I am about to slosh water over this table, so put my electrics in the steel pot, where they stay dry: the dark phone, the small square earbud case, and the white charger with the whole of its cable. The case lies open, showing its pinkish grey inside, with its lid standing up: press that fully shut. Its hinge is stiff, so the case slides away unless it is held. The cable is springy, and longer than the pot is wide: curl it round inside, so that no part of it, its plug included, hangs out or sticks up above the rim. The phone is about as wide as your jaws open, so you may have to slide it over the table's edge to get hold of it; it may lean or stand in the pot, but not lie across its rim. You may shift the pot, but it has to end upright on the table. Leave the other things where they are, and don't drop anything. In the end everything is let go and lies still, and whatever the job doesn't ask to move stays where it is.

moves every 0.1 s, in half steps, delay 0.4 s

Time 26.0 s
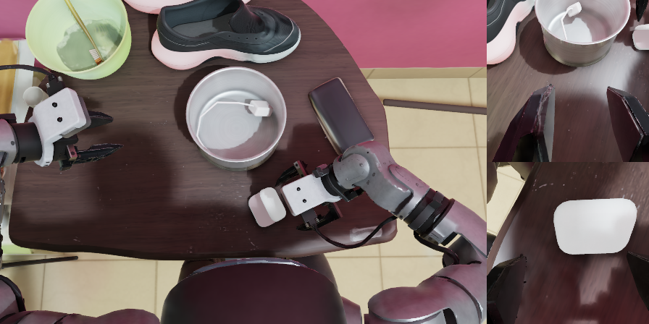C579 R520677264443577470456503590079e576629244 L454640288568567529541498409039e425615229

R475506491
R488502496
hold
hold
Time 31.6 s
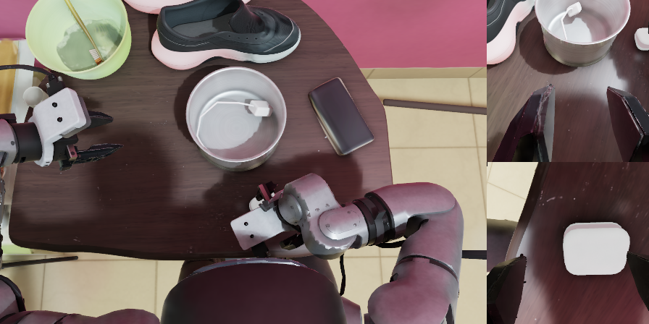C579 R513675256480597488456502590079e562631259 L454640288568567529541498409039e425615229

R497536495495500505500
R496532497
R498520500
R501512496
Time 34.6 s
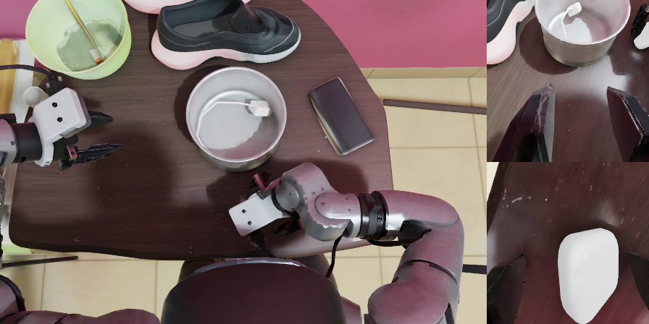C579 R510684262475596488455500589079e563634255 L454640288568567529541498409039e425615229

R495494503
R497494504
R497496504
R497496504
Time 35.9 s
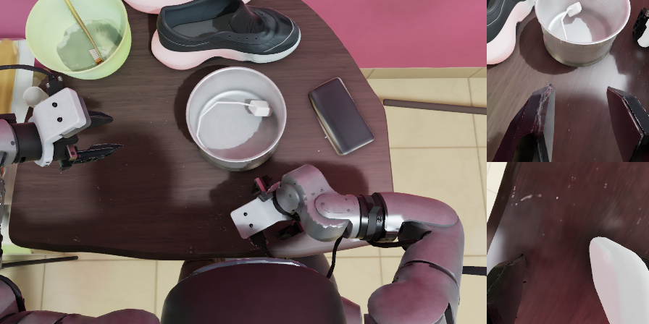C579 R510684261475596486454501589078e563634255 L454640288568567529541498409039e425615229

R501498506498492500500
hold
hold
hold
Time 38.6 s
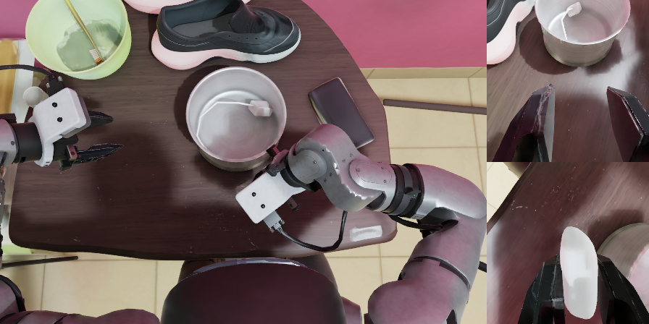C579 R505657270457589486440483578021e566624261 L454640288568567529541498409039e425615229

R481528608509530477490
R493524582509524479490
R503514549506514487490
R502504527505508495490
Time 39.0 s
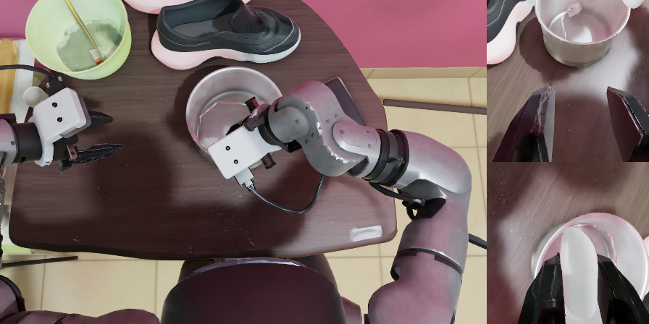C579 R494649291454589503451472582021e557617269 L454640288568567529541498409039e425615229

R504498515
R501494508
R501496508
R501496508
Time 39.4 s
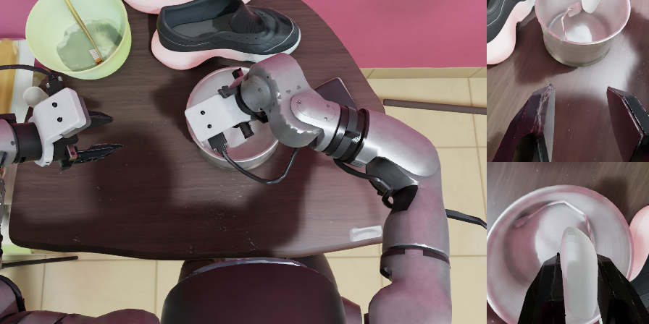C579 R492653299462592508456475586021e549615272 L454640288568567529541498409039e425615229

R499496506
R499496504
R499496504
hold
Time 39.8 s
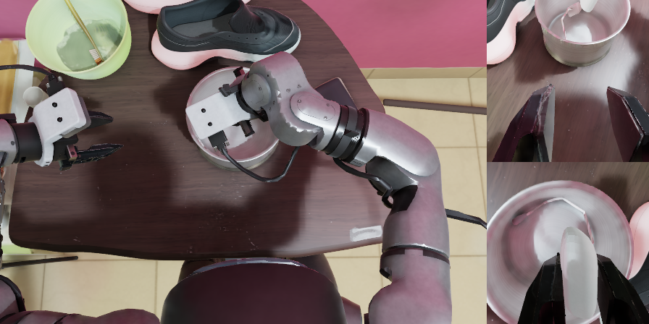C579 R493653300463592509457474586021e548615272 L454640288568567529541498409039e425615229

hold
hold
hold
hold
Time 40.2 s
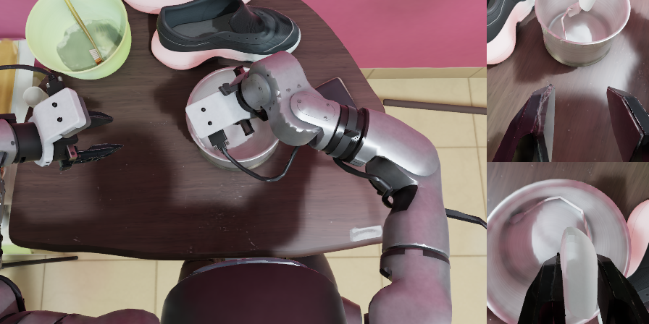C579 R493653301463592510457474586021e548615272 L454640288568567529541498409039e425615229

hold
R500530502
R499560506
R499588506
R501598506
R501584506
R503566506
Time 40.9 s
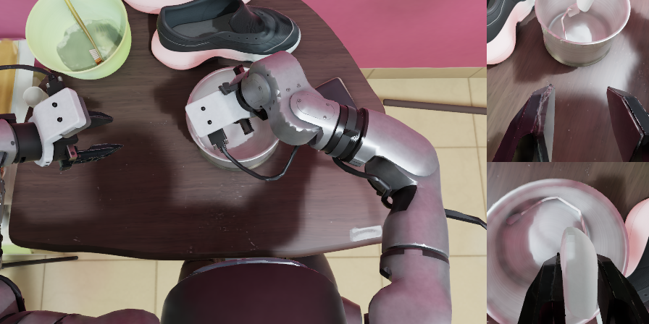C579 R492656301462592511458473586021e548617272 L454640288568567529541498409039e425615229

R501554506
R499552504
R498550502
R500548500
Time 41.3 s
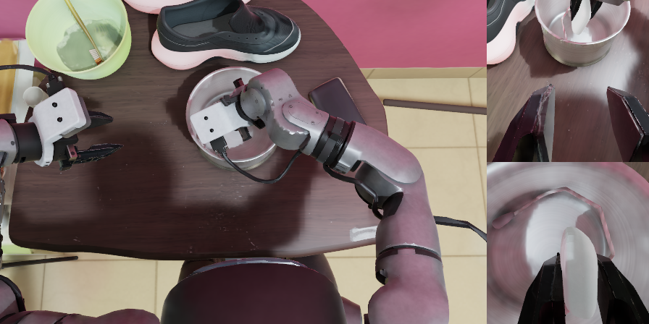C579 R492669303462592511458473586021e546623270 L454640288568567529541498409039e425615229

R502532498
R503518496
R503510494
R501508492
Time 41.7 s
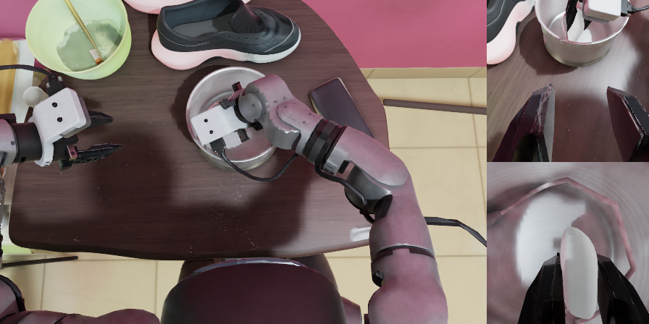C579 R491676304462592511458472586021e543625269 L454640288568567529541498409039e425615229

R501508492
R501508492
R499506492
R499504494
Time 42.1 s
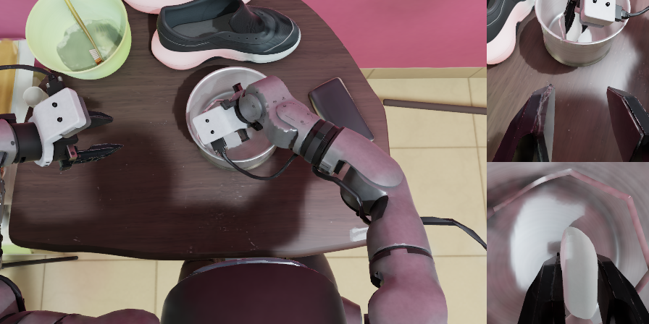C579 R491679305462592512458472587021e542626268 L454640288568567529541498409039e425615229

R499504494
R501504496
R501504496
R503504496
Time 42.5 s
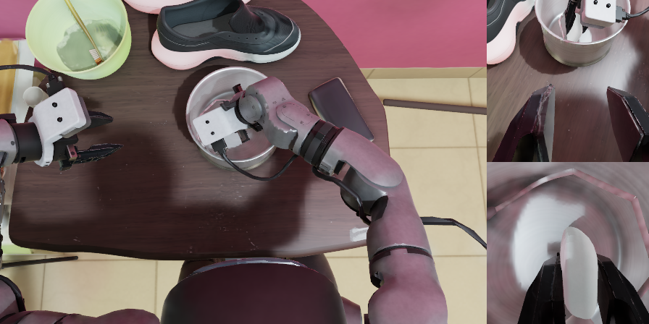C579 R491679305463592511458472586021e542626268 L454640288568567529541498409039e425615229

R503502496
R501502496
hold
R505502493493500493540
R510502485484500488540
R514500484480502483540
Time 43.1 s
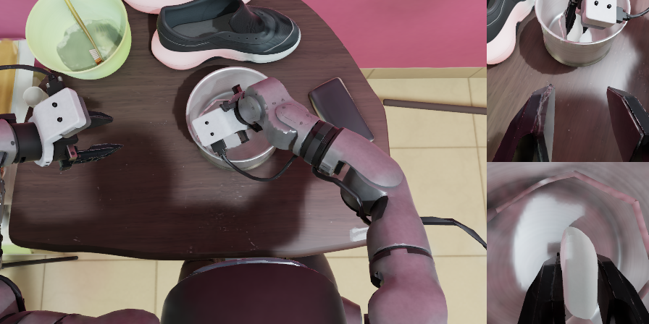C579 R491679305462592511457472586021e542626268 L454640288568567529541498409039e425615229

R512490489480502485524
R512490487480502485509
R512490489482502487500
R506492497491502493500
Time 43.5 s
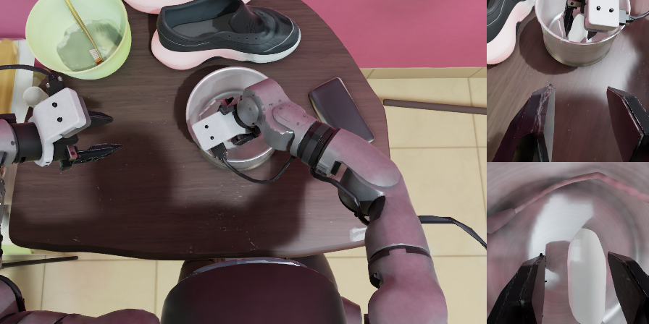C579 R492681301468594504455481587056e541626268 L454640288568567529541498409039e425615229

R502492502
R499492506
R497490508
R497490508
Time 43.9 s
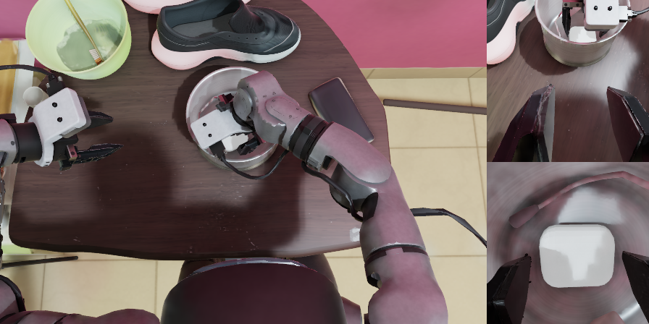C579 R494681298476597493455495589072e538624269 L454640288568567529541498409039e425615229

R497492508
R497492508
R499494506
R499496504
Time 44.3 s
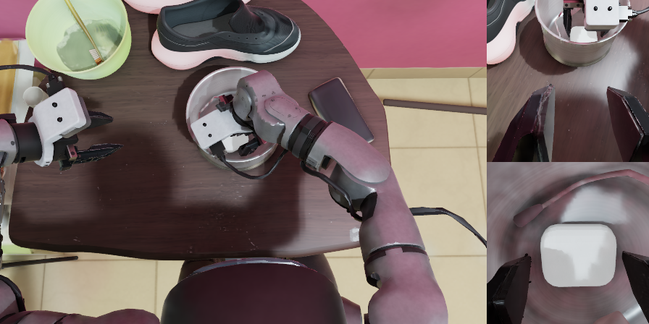C579 R495680298477597492455497589072e538623269 L454640288568567529541498409039e425615229

hold
hold
R500474502
R500450500
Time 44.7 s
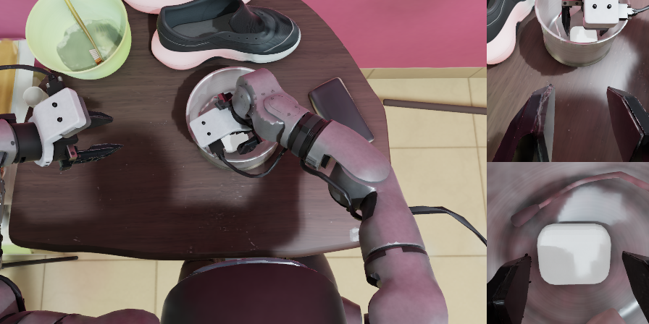C579 R494680299476597492455496589072e538623270 L454640288568567529541498409039e425615229

R500430500498502500500
R497422495496504501500
R506408503489518505500
R513396506485528510500
R548422517484550526500
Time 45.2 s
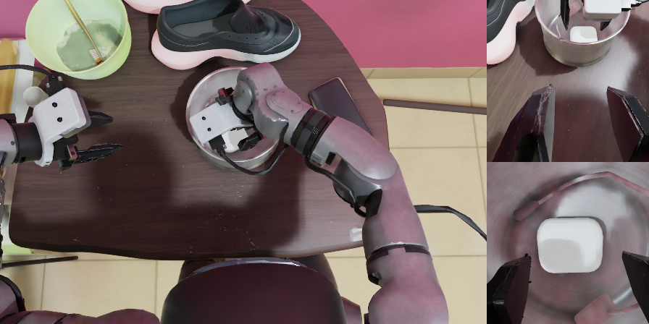C579 R495674299477597493455496589072e539620271 L454640288568567529541498409039e425615229

R576454522486566543500
R601478526490580547500e625524458
R601478528496584546500e610526444
R607490529501588538500
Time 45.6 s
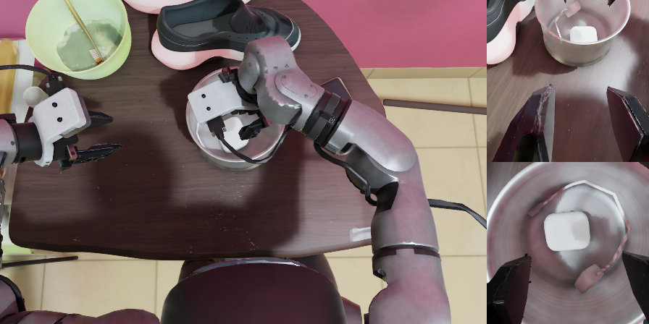C579 R497659301472596491466499594072e544615272 L454640288568567529541498409039e425615229

R607504529505590535500
R608520535513592524500
R610530537518594519500
R598534534520590513500
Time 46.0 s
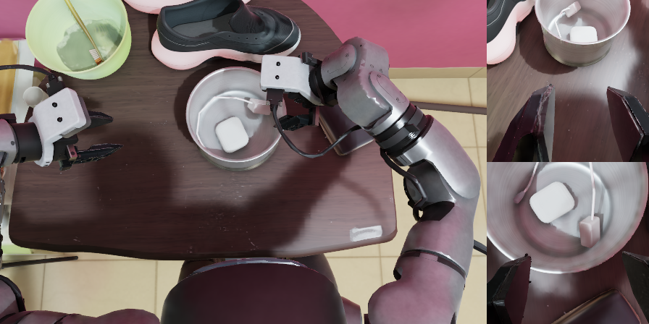C579 R517656305449586505515504599072e563619265 L454640288568567529541498409039e425615229

R587530530523584509500
R567520523520566505500
R556514516514552502500
R535506509508530499500
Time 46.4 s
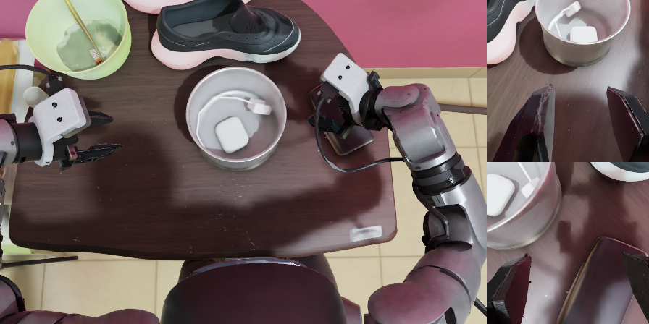C579 R535664309450578537565505576072e571629252 L454640288568567529541498409039e425615229

R518504502504514499500
R510502499
R505504495
R505504495
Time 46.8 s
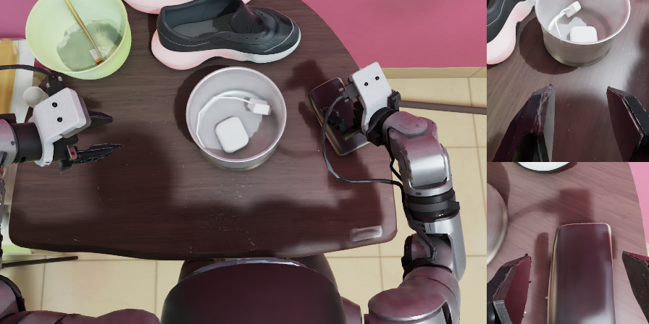C579 R545668312464571560588504548072e568639243 L454640288568567529541498409039e425615229

R505506495
R503504496
hold
hold
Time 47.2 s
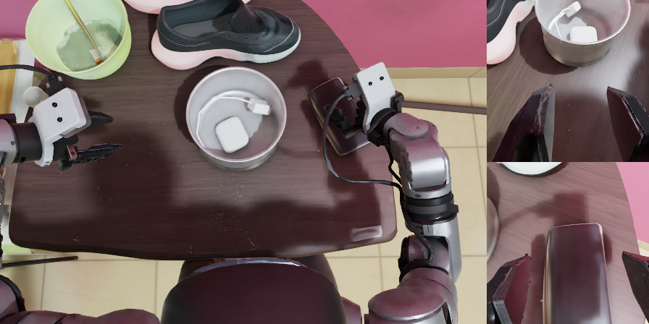C579 R546668312466570563590503544072e567640242 L454640288568567529541498409039e425615229

hold
hold
R491514523498498498469
R480524546494498497469
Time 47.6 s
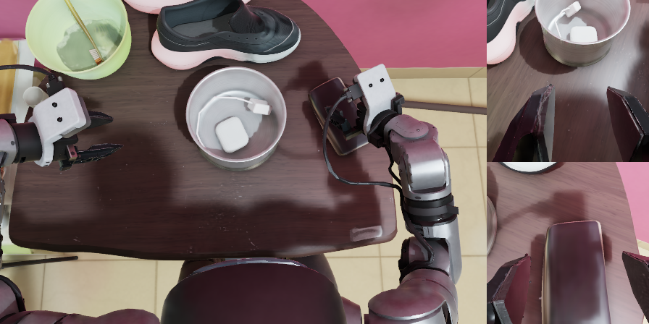C579 R547668312467571563590503544072e567640242 L454640288568567529541498409039e425615229

R471538567492498497481
R471546569491498495500
R470552571491498495500
R472552571491498493500
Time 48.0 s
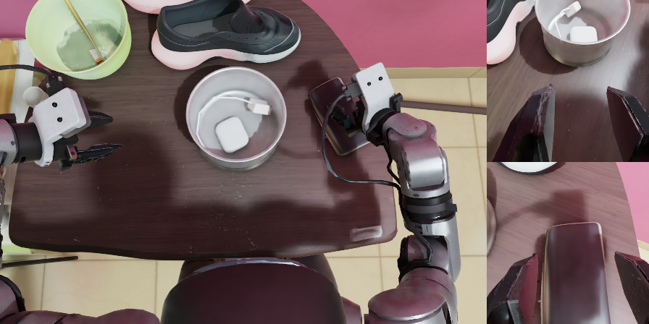C579 R546669314467571562590502544052e566639244 L454640288568567529541498409039e425615229

R479552552493496495500
R492554531493498495500
R502552512
R499546504
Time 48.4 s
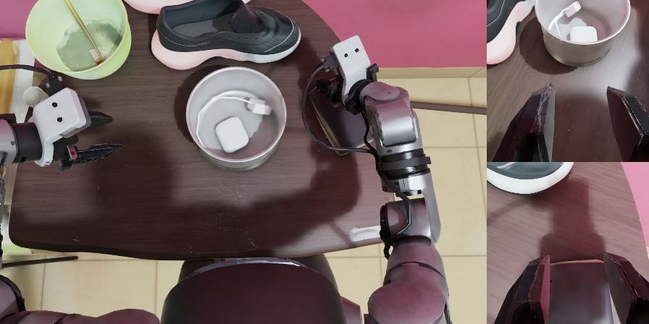C579 R539675328468574560589503545041e558635256 L454640288568567529541498409039e425615229

R502526500
R502510502
R506506485
R512506471496500497500
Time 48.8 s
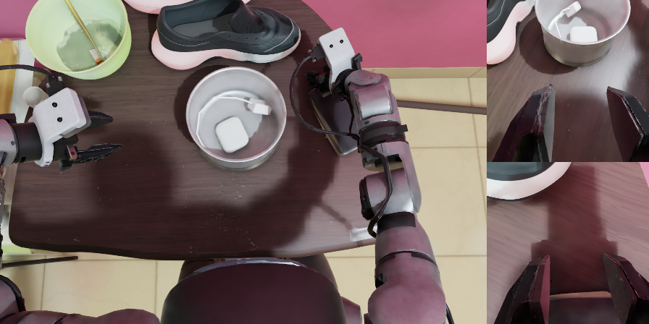C579 R537684333469576557589503545041e551630264 L454640288568567529541498409039e425615229

R525502449490508497500
R539502435485516494500
R545502423480520495500
R544504417480522495500
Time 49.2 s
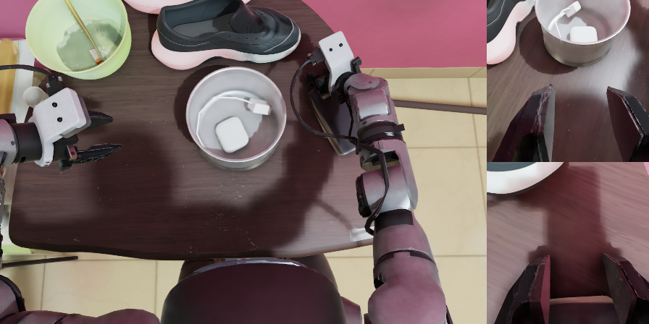C579 R538685333468575559589501546041e550630264 L454640288568567529541498409039e425615229

R540500415480522495500
R540502413480522495500
R538500412482520496500
R536502412484520498500
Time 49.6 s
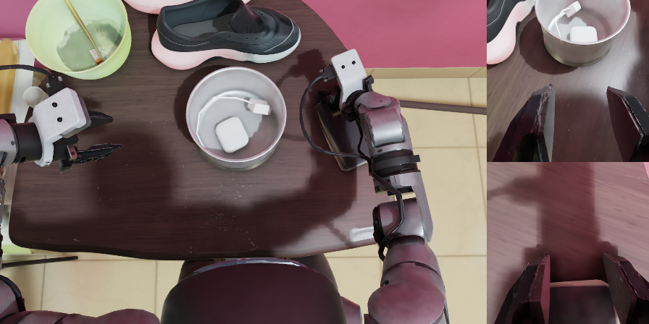C579 R545685323476579557592501539041e558638254 L454640288568567529541498409039e425615229

R532502412490520499500
R526500411494518501500
R522500412498518502500
R522500412500518502500
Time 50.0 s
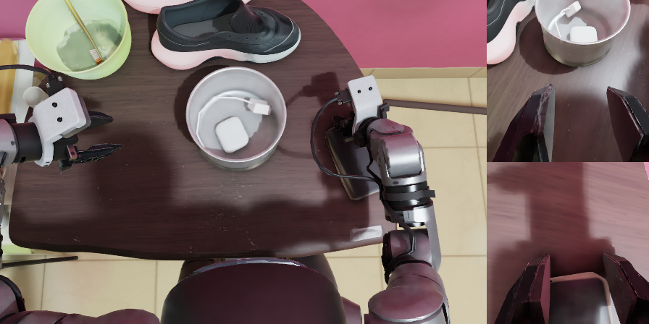C579 R552685308485584552597501526041e561642243 L454640288568567529541498409039e425615229

R518500412500518502500
R518500412500518500500
R510500425500514500500
R506500442502510500500
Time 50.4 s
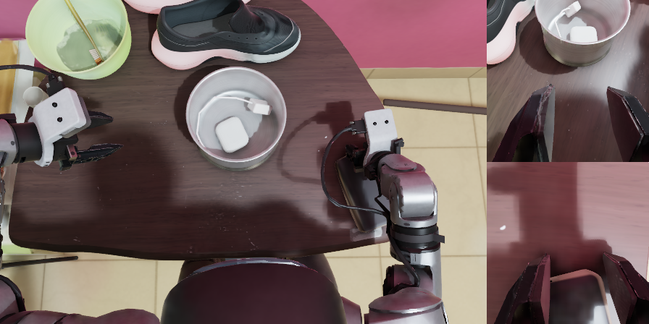C579 R558685291492585552599501513041e562646228 L454640288568567529541498409039e425615229

R502500468
R498500488
R497500495
R497502495
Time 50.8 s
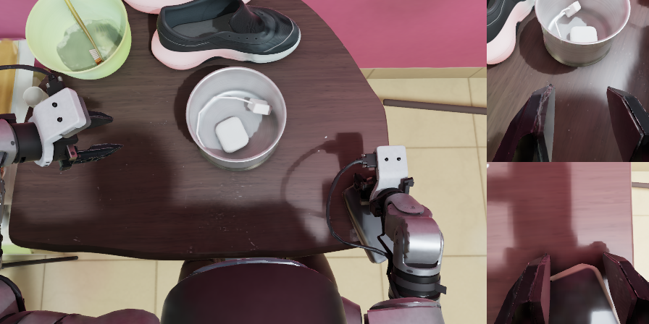C579 R561685279497585553600501504041e559646216 L454640288568567529541498409039e425615229

R495504495
R495504495
R495504495
R497502495
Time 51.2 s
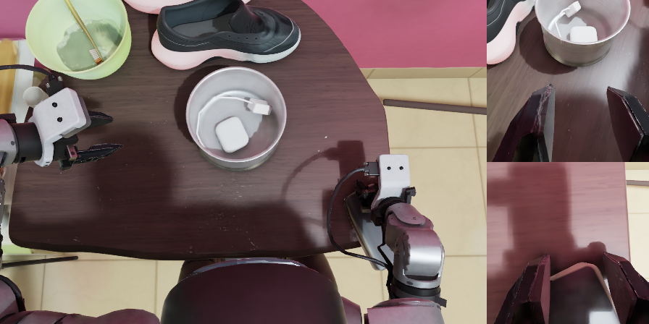C579 R561685276498584554600501502041e559646212 L454640288568567529541498409039e425615229

hold
hold
hold
R499486506508496499500
R498470512517492496500
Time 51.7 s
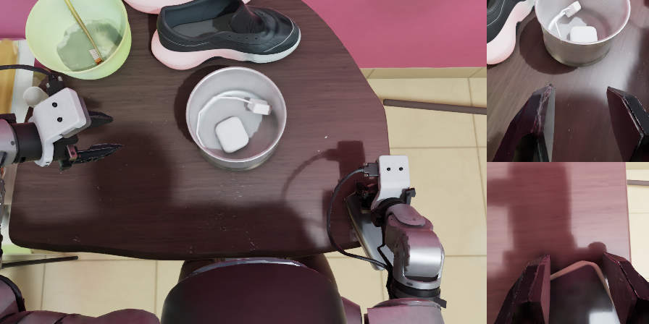C579 R561685276498584554600501502041e559646211 L454640288568567529541498409039e425615229

R504458515528488488500
R506452513535484479500
R514454500537478463500
R521454491541474451500
R521454479541468439500
R520458470539464433500
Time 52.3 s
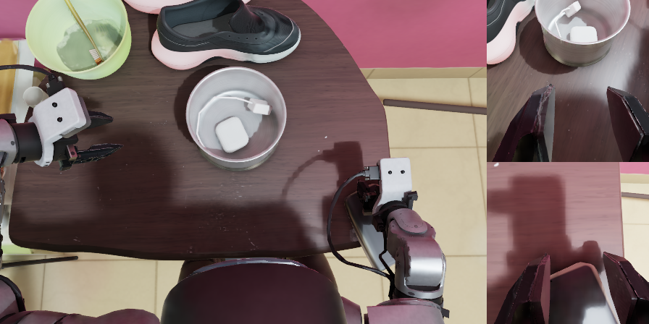C579 R561681276499580561600497506041e559643207 L454640288568567529541498409039e425615229

R518464458537458422500
R515470446533454418500
R512480429527446417500
R511488419523440418500
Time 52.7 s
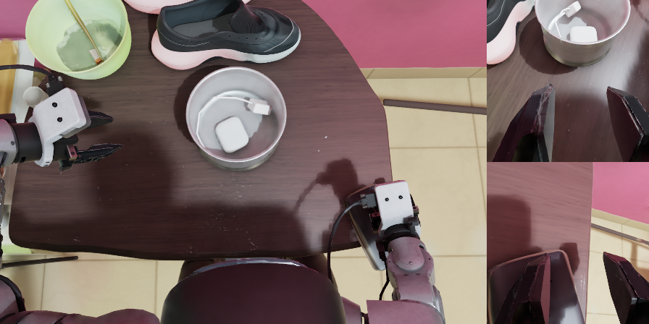C579 R566676271510565575592466517041e561634193 L454640288568567529541498409039e425615229

R511502405518432426500
R514516393513426431500
R518534385504424444500
R520546384496426453500
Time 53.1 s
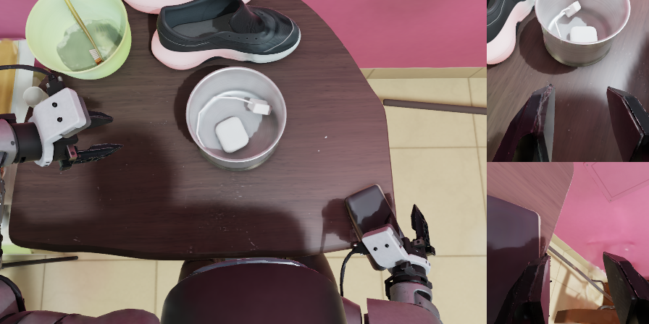C579 R571671260516543589558423527041e563621185 L454640288568567529541498409039e425615229

R504556408494448471500
R491558430498468484500
R478552455503486494500
R477548465504494499500
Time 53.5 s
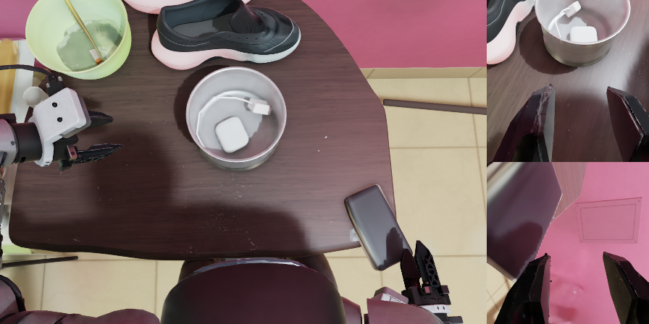C579 R573673245491531595508406532041e569616187 L454640288568567529541498409039e425615229

R488532472
R499518476
R507508479492500497500
R506506485494500497500
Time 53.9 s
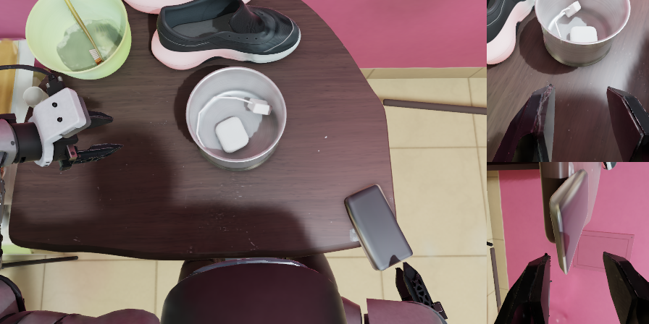C579 R570681238476528593494404527041e571623192 L454640288568567529541498409039e425615229

R506506485494500497500
R506506485494500497500
R504504488
R503502490
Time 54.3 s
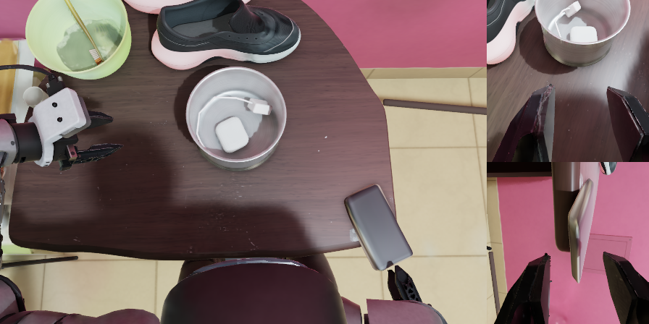C579 R569684237475526593494404526041e569627193 L454640288568567529541498409039e425615229

R503500494
hold
hold
hold
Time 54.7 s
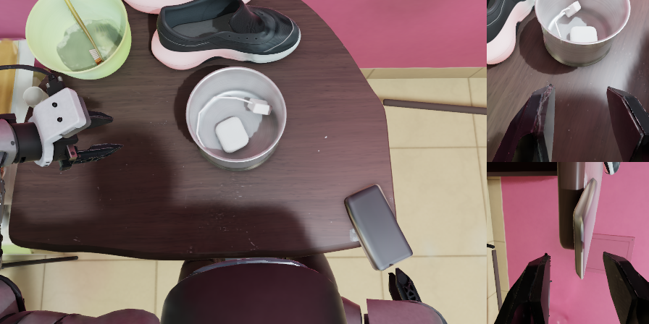C579 R569684235475528593493404527041e569627193 L454640288568567529541498409039e425615229

hold
R494502513504500501500
R489504525510500503500
R485504536512500504500
R485504536512502504500
R487502535510502503500
R489502535510502503500
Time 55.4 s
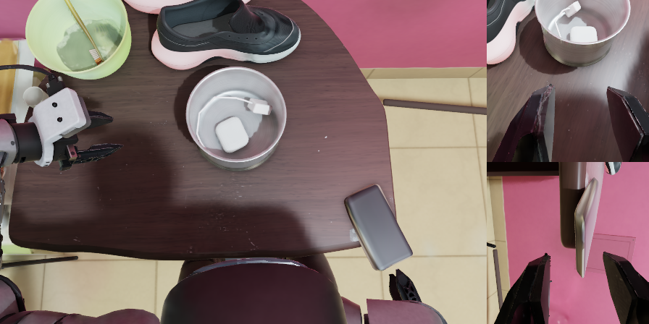C579 R569684236475528593493404527041e569627193 L454640288568567529541498409039e425615229

R493500523506500503500
R496500512
R499500506
R499500506
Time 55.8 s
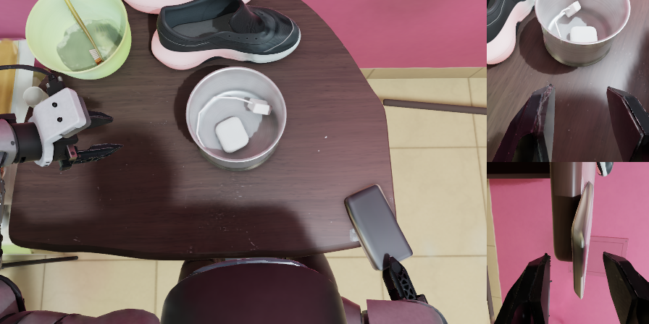C579 R567685241474522594494402521041e569630195 L454640288568567529541498409039e425615229

R499498506
R499498506
R499498506
hold
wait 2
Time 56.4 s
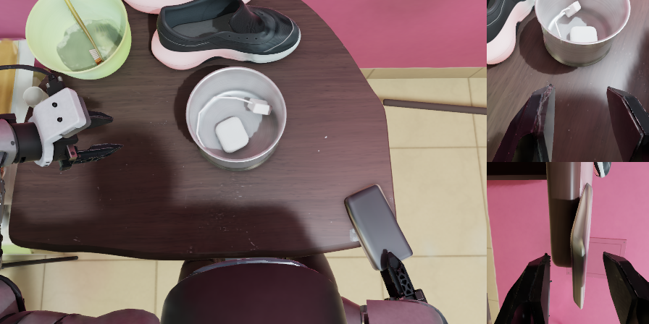C579 R566685243474520594495402520041e568631196 L454640288568567529541498409039e425615229

hold
hold
R500500500500500500460
R500500500500500500460
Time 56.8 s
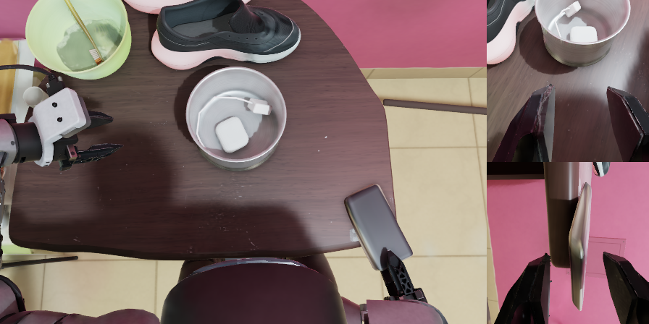C579 R566685243474520595495402519041e568631196 L454640288568567529541498409039e425615229

R500500500500500500475
R501508496496500499487
R501508496496500499487
R501506496496500499487
R499506496
